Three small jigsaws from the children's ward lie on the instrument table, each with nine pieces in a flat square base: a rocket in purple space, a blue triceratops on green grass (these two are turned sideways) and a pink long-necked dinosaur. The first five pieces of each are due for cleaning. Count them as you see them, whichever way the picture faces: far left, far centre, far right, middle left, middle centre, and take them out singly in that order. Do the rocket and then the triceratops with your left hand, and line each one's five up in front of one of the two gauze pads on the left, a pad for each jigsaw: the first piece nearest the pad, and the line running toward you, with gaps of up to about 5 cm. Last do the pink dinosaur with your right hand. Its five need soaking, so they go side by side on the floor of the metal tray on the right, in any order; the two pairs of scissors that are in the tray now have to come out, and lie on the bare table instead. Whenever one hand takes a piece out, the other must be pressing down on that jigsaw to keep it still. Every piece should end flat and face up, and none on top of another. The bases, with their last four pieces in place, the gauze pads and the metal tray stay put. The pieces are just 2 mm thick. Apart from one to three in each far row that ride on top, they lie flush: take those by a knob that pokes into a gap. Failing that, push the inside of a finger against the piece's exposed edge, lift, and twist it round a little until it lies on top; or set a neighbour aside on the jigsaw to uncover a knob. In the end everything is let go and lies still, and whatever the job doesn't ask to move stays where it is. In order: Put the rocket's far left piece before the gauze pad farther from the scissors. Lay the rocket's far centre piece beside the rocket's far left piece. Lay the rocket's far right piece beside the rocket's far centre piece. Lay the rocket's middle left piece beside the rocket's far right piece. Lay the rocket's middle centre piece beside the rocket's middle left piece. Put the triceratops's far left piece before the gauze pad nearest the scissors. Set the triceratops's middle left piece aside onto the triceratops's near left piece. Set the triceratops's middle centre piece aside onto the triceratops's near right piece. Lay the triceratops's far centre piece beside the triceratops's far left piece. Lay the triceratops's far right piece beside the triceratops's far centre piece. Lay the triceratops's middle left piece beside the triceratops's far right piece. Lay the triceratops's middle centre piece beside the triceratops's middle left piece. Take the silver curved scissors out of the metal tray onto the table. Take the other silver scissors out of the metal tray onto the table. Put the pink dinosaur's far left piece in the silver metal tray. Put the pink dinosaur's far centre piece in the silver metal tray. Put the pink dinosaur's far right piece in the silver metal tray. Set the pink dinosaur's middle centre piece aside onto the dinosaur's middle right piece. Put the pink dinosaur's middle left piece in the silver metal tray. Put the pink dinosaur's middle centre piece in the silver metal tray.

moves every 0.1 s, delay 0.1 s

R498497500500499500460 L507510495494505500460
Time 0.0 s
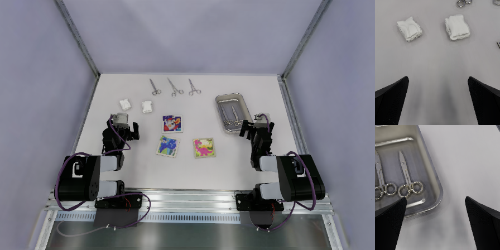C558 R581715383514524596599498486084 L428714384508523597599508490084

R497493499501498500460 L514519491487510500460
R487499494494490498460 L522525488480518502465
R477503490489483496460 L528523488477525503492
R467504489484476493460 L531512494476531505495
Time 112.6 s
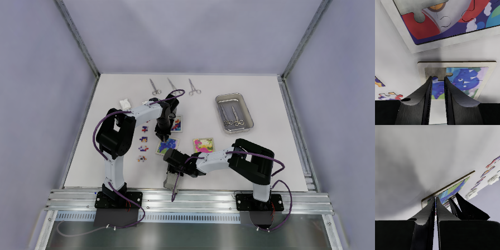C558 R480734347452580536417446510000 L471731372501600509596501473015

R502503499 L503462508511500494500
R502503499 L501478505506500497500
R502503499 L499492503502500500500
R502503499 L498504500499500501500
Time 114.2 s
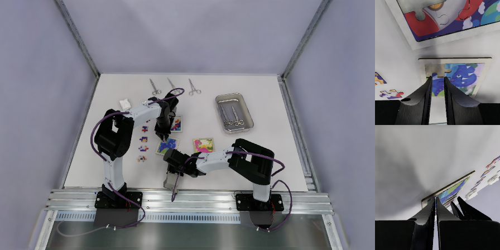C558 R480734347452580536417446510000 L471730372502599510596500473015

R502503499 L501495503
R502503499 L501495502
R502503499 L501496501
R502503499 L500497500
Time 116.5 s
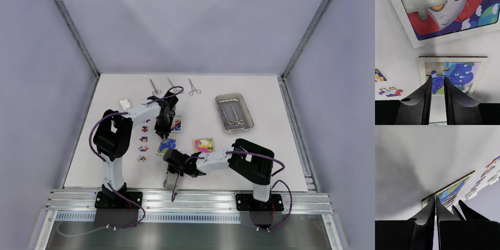C558 R480734347452580536417446510000 L472728373503599511597500477015

R502503499 L496510496497500502500
R502503499 L497508496
R502503499 L498505497
R502503499 L499502498
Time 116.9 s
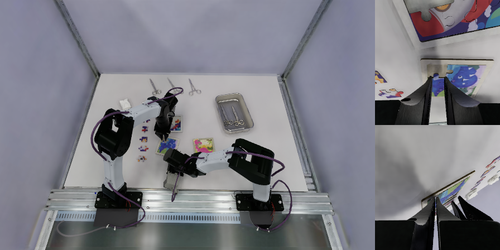C558 R480734347452580536417446510000 L471730373501600509597501477015

R502503499
R502503499
R502503499
R502503499
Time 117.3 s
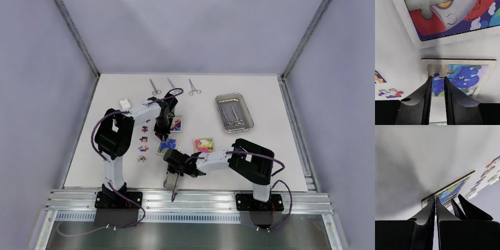C558 R480734347452580536417446510000 L470731372501600508597501477015

R502503499
R502503499 L500502501
R502503499 L499506500499501501500
R502503499 L498508499
R502503499 L498509498498501501500
R502503499 L498508499
R502503499 L499506500498501501500
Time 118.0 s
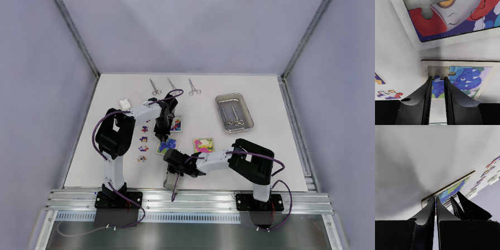C558 R480734347452580536417446510000 L470732371500600507597501477015

R502503499 L499505500
R502503499 L499505500
R502503499 L499504500
R502503499 L499504500
R502503499 L499504500
R502504499 L499504500
R502503499 L499504500
R502503499 L499504500
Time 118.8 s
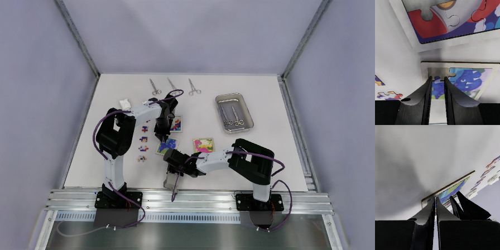C558 R480734347452580536417446510000 L470733372500600506597501477015

R502503499 L499504500
R502503499 L499504500499500501485
R502503499 L499504499499500501485
R502503499 L498504499499500501491
R502503499 L498504499499500501495
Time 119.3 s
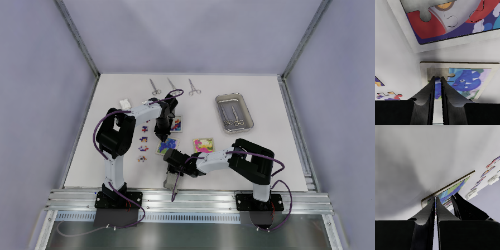C558 R480734347452580536417446510000 L470733372501600506597501477007

R502503499 L498504499499500501495
R502503499 L498504499499500501495
R502503499 L499497501501500500495
R502503499 L501489502503500499495
R502503499 L502484504505500498495
R502503499 L502479505507500497495
R502503499 L502479505506500497495
R502503499 L502479505506500497495
R502503499 L502481504506500497495
R502503499 L502483504505500497495
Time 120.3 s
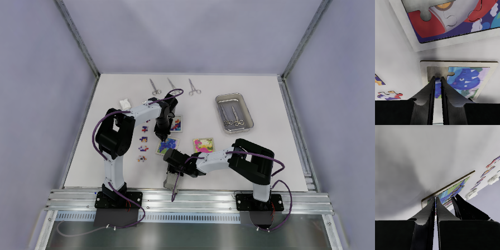C558 R480734347452580536417446510000 L470732372501600507597501477007

R502503499 L502483504505500498495
R502503499 L501485503505500498495
R502503499 L501490502503500499495
R502503499 L500496500
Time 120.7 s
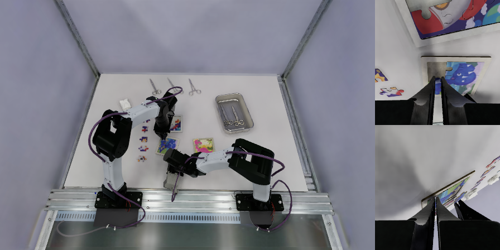C558 R480734347452580536417446510000 L471728373503599512597499477007

R502503499 L499502499
R502503499 L499504498
R502503499 L500503498
R502503499 L500503498
R502503499 L500503498
R502503499 L500503499
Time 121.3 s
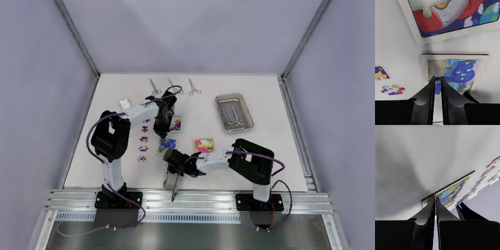C558 R480734347452580536417446510000 L471727373504599513597499477006

R502503499 L500503499
R502503499 L500503499
R502503499 L500503499
R502504499 L500503499
R502503499 L500503499
R502503499 L500503499
R502503499 L500502500
R502503499 L500502500
R502503499
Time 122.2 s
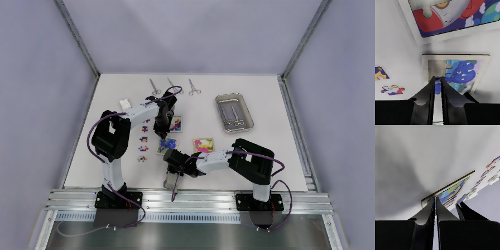C558 R480734347452580536417446510000 L471727373503599512597500477006

R502503499
R502503499
R502503499
R502503499 L499499496501501499495
R502503499 L497498492502502499495
R502503499 L494498483502502499495
R502503499 L493493480503503498495
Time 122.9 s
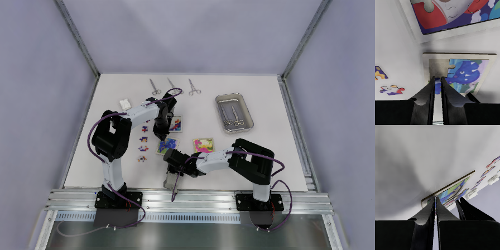C558 R480734347452580536417446510000 L469730370501600509597501477006

R502503499 L495490485504502498495
R502503499 L498492491503502498495
R502503499 L501498497502502499495
R502503499 L500504498500502500495
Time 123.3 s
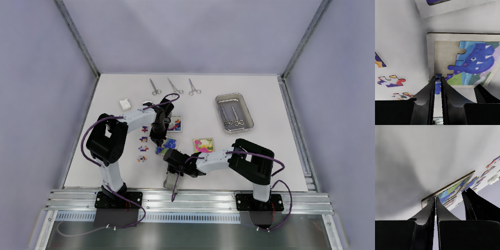C558 R480734347452580536417446510000 L466730364500600507597501476006

R502503499 L501504499
R502503499 L501505500500502500495
R502503499 L501504501
R502503499 L502503501
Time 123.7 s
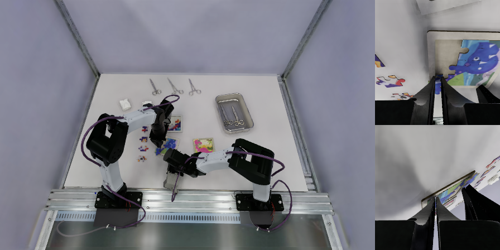C558 R480734347452580536417446510000 L465731363500600506597502476006

R502503499 L502501502
R502503499 L502500502
R502503499 L502500502
R502503499 L503500502
R502503499 L502500502
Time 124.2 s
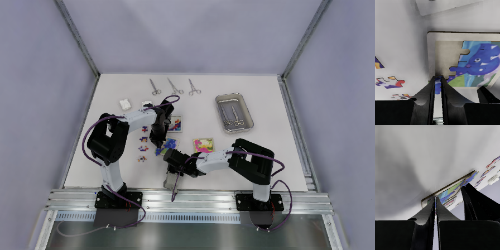C558 R480734347452580536417446510000 L465732363499600506597502476006

R502503499 L502500501
R502503499
R502503499
R502503499
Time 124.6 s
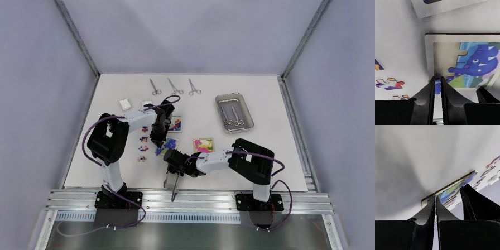C558 R480734347452580536417446510000 L466732363500600507597502474006

R502503499 L500499500500500500514
R502503499 L499499500500500500509
R502503499 L501493502502500499507
R502503499 L502487503504500498500
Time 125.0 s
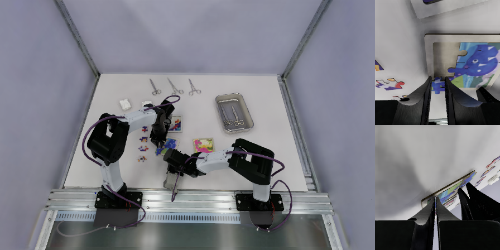C558 R480734347452580536417446510000 L466732363500600507597502474016

R502503499 L503481505506500496500
R502503499 L504475506508500495500
R502503499 L504470507510500494500
R502503499 L504469507510500494500
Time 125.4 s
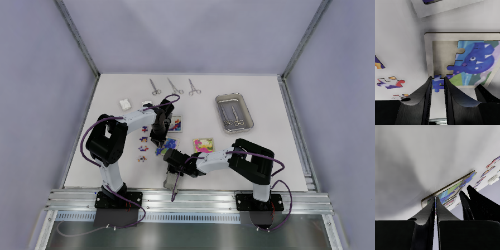C558 R480734347452580536417446510000 L466728364502599511597500474015

R502503499 L504475505507488494500
R502503499 L505480503504476494500
R502503499 L505486503500462493500
R502503499 L505487503499453492500
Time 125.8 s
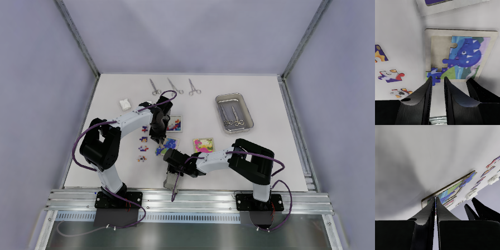C558 R480734347452580536417446510000 L468724365505599515599497487015

R502503499 L504487506498444491500
R502503499 L502487509498437491500
R502503499 L499487511498431491500
R502503499 L498488511498428491500
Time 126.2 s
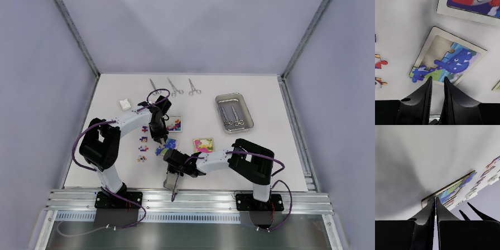C558 R480734347452580536417446510000 L469724366504599514593491536015

R502503499 L497489509498430492500
R502503499 L495492506498432493500
R502503499 L493495504498440495500
R502503499 L492498502498447497500
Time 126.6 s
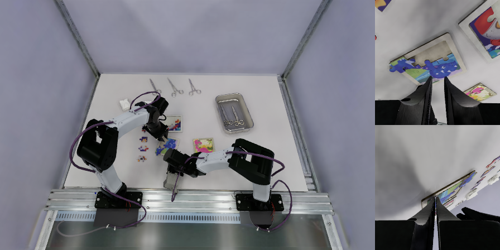C558 R480734347452580536417446510000 L470724368502599513561488578015

R502503499 L493500500497459499500
R502503499 L493503498497469501500
R502503499 L493507494496483502500
R502503499 L493512491494493504500
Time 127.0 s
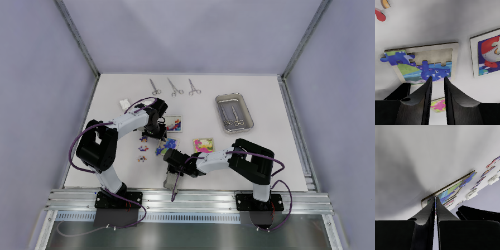C558 R480734347452580536417446510000 L469725368500599511527490596015

R502503499 L493511492495497504500
R502503499 L494508494496498504500
R502503499 L494504496497498503500
R502503499 L494502496498498502500
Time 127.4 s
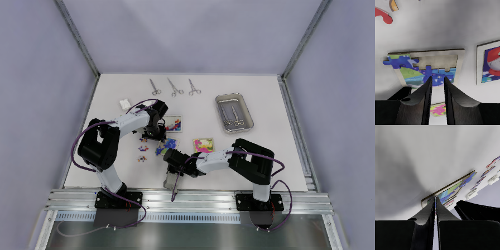C558 R480734347452580536417446510000 L468727367498600508527493596015

R502503499 L495502496498498502500
R502503499 L495502496498498502500
R502503499 L495501497498498502500
R502503499 L495501497498498502500
R502503499 L497501498
R502503499 L499500499
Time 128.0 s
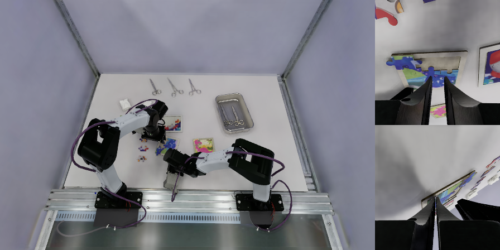C558 R480734347452580536417446510000 L467728366496600506526495597015

R502503499 L500500500
R502503499
R502503499
R502503499 L501499502
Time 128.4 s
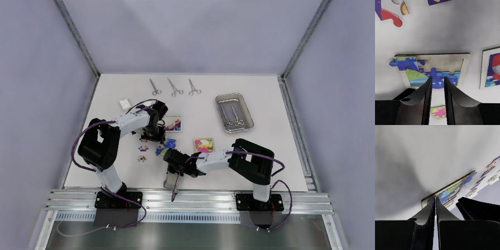C558 R480734347452580536417446510000 L467728365496600505525496597015

R502503499 L501499502
R502503499 L501499502
R502504499 L501499501
R502503499 L501499501
R502503499 L501499501
R502503499 L501499502
R502503499 L501499502
R502503499 L501499501
R502503499 L501499501
R502503499 L501499501
R502503499
R502503499 L501502500
R502503499 L501504499499499500500
R502503499 L500508498498499501500
R502503499 L499512497496500502500
R502503499 L498514496496500502500
R502503499 L498514496496500502500
R502503499 L499510497497500502500
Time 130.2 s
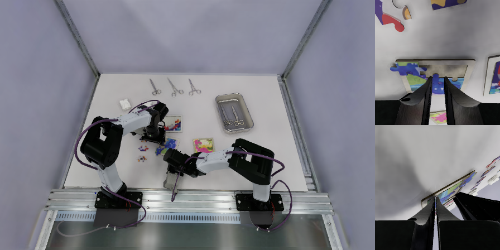C558 R480734347452580536417446510000 L467731364494600502525500597015

R502503499 L499508497
R502503499 L499506498
R502503499 L500503499
R502503499 L500503499
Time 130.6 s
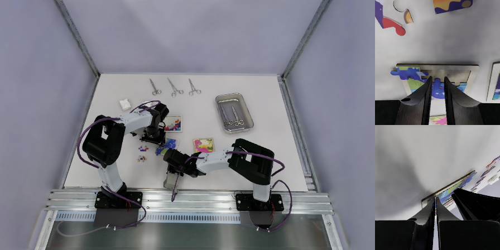C558 R480734347452580536417446510000 L466733364493600500525502597015

R502503499 L500503499
R502503499 L500503499
R502503499 L500503499
R502503499 L499503499
R502503499 L500503499
R502503499 L499503499
R502503499 L499503499499500500485
R502503499 L499503499499500500485
R502503499 L499502497498500501492
R502503499 L499503497499500501495
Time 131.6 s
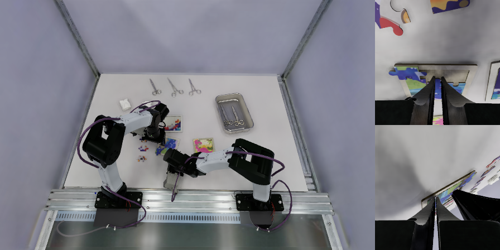C558 R480734347452580536417446510000 L467733365493600501525501597007

R502503499 L499502497499500501495
R502503499 L499502497499500501494
R502503499 L500496499501500499494
R502503499 L501489502503500498494
R502503499 L502484503505500497494
R502503499 L503479505507500496494
R502503499 L503479504507500496494
R502503499 L502480504506500496494
R502503498 L502483504505500497494
R502503498 L501486503504500497494
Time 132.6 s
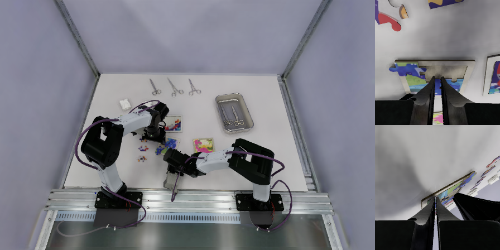C558 R480734347452580537417446510000 L467731365494600503525498597007

R502503498 L501487502504500498494
R502503498 L501487502504500498494
R502503498 L500488502503500498494
R502503499 L500491501
R502503499 L499497499
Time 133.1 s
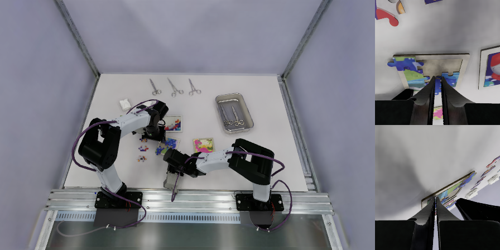C558 R480734347452580537417446510000 L468728366496600507525494597007

R502503498 L499500498
R502503498 L499501498
R502503498 L499501498
R502503499 L499501498
R502503498 L500501498
R502503498
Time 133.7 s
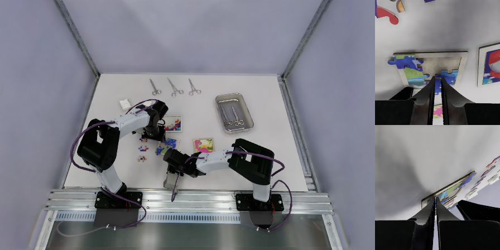C558 R480734347452580537417446510000 L468727366496600507525494597007

R502503498
R502503499
R502503499
R502503498 L505501496499497500494
R502503498 L510500492499494500494
R502503499 L517500488498495500494
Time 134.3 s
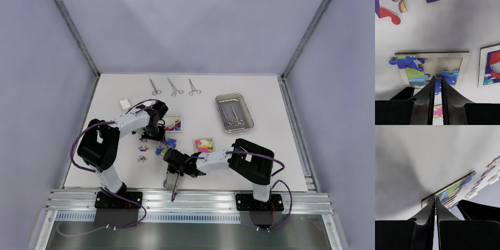C558 R480734347452580537417446510000 L468727365496600507524495597007

R502503499 L523500485498496500494
R502503498 L518505488497499501494
R502503498 L512509492497500501494
R502503499 L505512497496500502494
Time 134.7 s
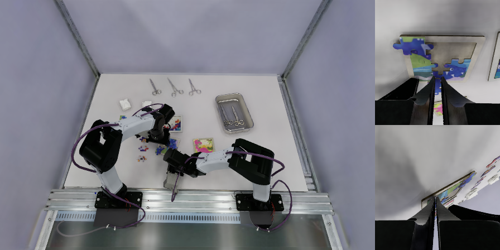C558 R480734347452580537417446510000 L474727360495600505524496597007

R502503499 L502513499496500502494
R502503499 L501512500496500502494
R502503498 L501509501497500501494
R502503498 L502506502
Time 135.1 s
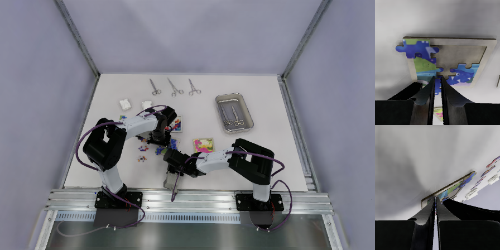C558 R480734347452580537417446510000 L474731359493600502524500597007

R502503498 L503504502
R502503498 L503503503
R502503499 L503502503
R502503498 L503503503
R502503498 L503502503
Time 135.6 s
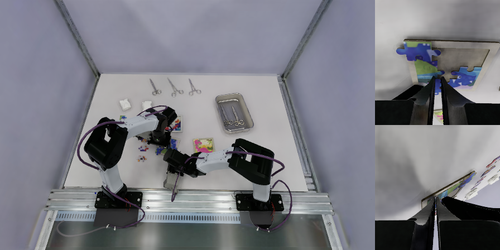C558 R480734347452580537417446510000 L474732359492600500524502597007

R502503498 L503500503
R502503499 L502499502
R502503499 L501499502
R502503498
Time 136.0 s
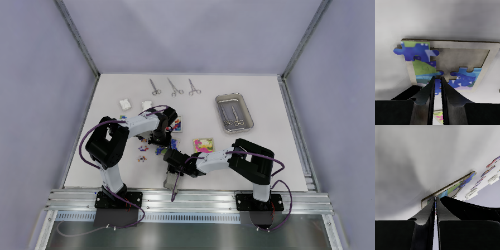C558 R480734347452580537417446510000 L474732359492600500524502597007

R502503498
R502503499 L500500500500500500514
R502503499 L501500500500500499509
R502503498 L501494501502500498507
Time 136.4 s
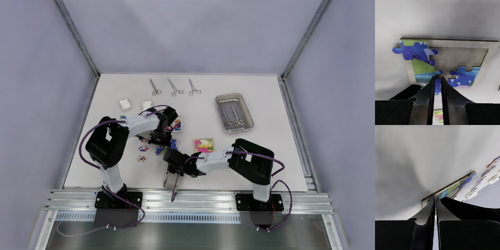C558 R480734347452580537417446510000 L474732359493600500524502597017

R502503498 L502488503504500497500
R502503499 L503482505506500496500
R502503499 L503477506508500495500
R502503499 L504472507509500494500
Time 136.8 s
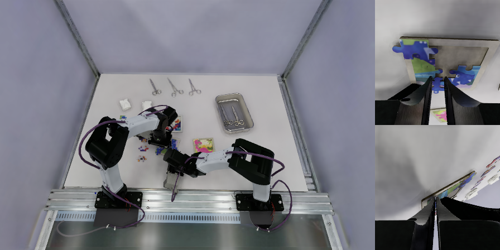C558 R480734347452580537417446510000 L475731360494600501524500597015

R502503499 L504470507510500494500
R502503498 L498476505509512500500
R502503498 L492481505509524507500
R502503499 L491485509510536514500
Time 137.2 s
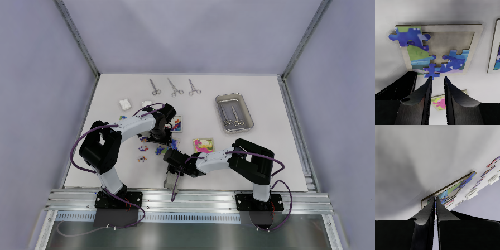C558 R480734347452580537417446510000 L476725361498600507528494596015

R502503499 L491487513512544518500
R502503499 L495488518516551520500
R502503499 L499492521518557523500
R502503499 L506493524522561522500
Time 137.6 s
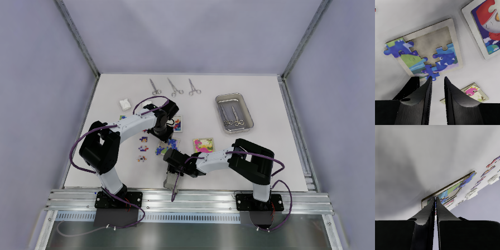C558 R480734347452580537417446510000 L475721365490597522567490573015

R502503498 L513490531526563519500
R502503498 L516489530528562515500
R502503499 L515489525529561512500
R502503499 L509492514526554509500
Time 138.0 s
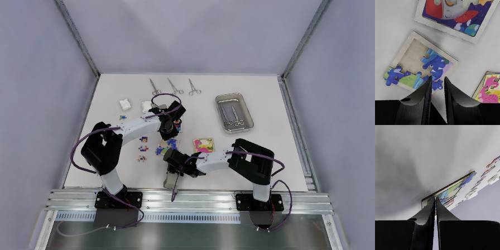C558 R480734347452580537417446510000 L479721370496591541595492529015

R502503499 L509490510524549505500
R502503498 L506495506518538502500
R502503498 L502502500512529500500
R502503499 L497510496505516501500
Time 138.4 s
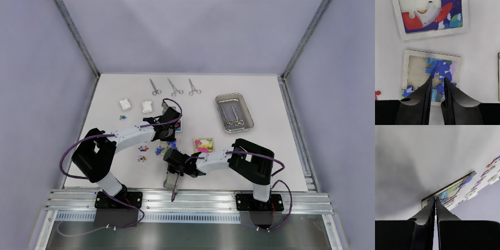C558 R480734347452580537417446510000 L479723370512584553598498481015

R502503498 L493515492500506501500
R502503499 L495508497
R502503498 L497504500
R502503498 L498502502
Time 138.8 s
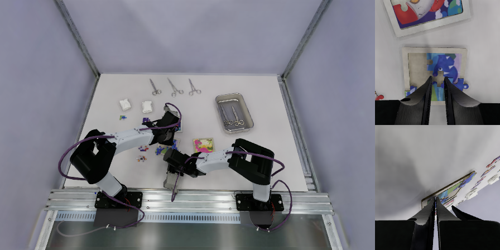C558 R480734347452580537417446510000 L478726367513585550597500476015

R502503498 L499502502503499498500
R502503498 L499501502
R502503499 L501498502
R502503499 L502495503
